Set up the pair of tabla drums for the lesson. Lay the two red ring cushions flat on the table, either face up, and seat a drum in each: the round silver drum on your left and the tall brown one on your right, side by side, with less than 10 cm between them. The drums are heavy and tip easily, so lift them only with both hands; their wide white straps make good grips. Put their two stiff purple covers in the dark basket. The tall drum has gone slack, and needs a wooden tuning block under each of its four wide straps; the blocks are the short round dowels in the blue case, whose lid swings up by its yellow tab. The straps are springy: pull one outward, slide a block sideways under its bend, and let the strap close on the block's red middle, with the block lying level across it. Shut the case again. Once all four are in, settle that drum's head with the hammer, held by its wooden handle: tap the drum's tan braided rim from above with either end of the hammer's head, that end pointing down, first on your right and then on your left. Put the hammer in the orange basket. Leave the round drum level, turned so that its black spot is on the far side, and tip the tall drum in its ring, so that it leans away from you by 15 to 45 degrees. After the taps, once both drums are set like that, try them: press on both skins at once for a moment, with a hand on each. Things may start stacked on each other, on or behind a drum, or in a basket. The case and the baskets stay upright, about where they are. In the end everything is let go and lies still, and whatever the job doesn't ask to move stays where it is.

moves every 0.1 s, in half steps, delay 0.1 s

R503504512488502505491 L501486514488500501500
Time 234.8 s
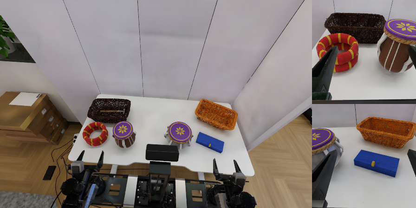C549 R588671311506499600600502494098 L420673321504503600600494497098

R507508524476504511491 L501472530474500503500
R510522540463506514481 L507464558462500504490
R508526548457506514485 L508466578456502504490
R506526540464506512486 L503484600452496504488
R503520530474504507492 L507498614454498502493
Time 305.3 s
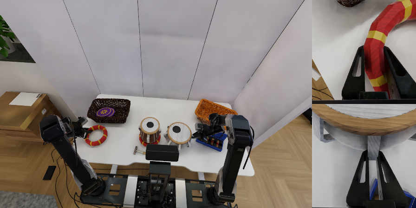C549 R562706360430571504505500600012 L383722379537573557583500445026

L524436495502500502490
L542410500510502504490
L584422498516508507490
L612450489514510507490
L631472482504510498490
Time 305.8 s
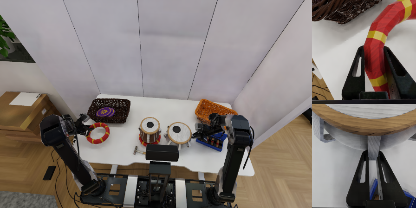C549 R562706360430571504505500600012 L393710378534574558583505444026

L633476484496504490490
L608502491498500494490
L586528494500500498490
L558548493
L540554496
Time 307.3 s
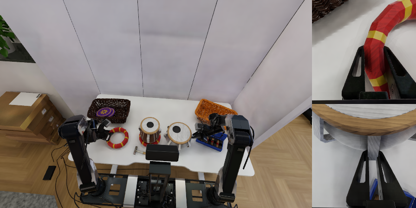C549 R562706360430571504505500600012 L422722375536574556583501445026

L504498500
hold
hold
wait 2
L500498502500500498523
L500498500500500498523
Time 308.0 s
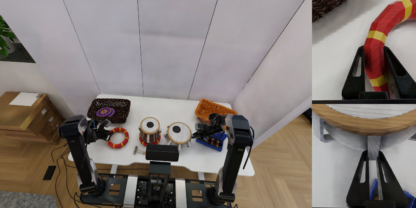C549 R562706360430571504505500600012 L423722375538574556583500444028

L498500500500498500518
hold
L492484492
L489466484
L497436472498500502500
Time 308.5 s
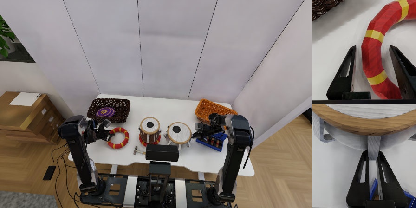C549 R562706360430571504505500600012 L423721374538574555583499444047

L506416466498502504500
L546422460496506510500
L580440456495508512500
L610458449493514512500
L612468447493516512500
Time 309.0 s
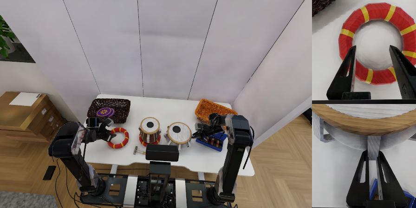C549 R562706360430571504505500600012 L432706364535580549582500443047

L616474445492520510500
L616476447494520510500
L618476449498524508496
L618476447498526506500
L616476447500526504500
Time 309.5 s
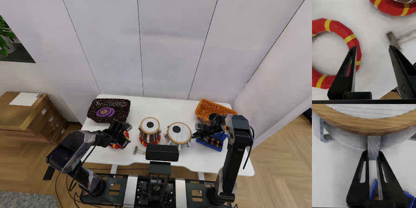C549 R562706360430571504505500600012 L459701351533586539573503432045

L616478447502526502500
L616480443502526498500
L613482441502526496500
L614484445502522496500
L616486449500518494500
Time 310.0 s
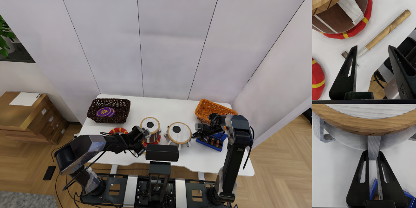C549 R562706360430571504505500600012 L487695338541585534559503419044

L614498487496506496500
L609508523494494498500
L592518552494482502500
L577522559496478506500
L560514533498484504500
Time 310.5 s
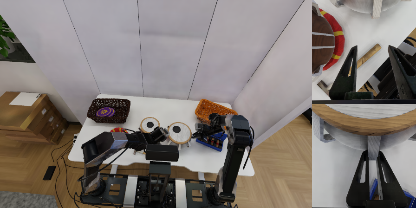C549 R562706360430571504505500600012 L511695340542585532562499422044

L548506506498492502500
L526502493
L514498497
hold
hold
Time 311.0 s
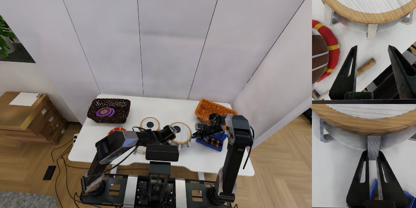C549 R562706360430571504505500600012 L519697343539586533566499425044

hold
L504518504
L510534510502498502500
L513548513
L511552512
L508540508
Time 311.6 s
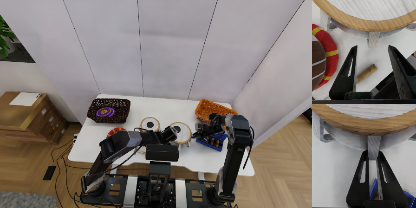C549 R562706360430571504505500600012 L521702345538586534567500426044

L506528508
L504512506500500500460
L500506504500500500460
L500500502502500500472
L500500502502500500489
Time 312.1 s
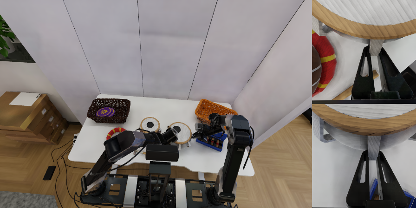C549 R562706360430571504505500600012 L522707346537586534567500426012

L502500502500500498489
L502500502500500498489
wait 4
R500480500 L502478500
R500460498 L500458500
R501442472500506502490 L497444482500506500490
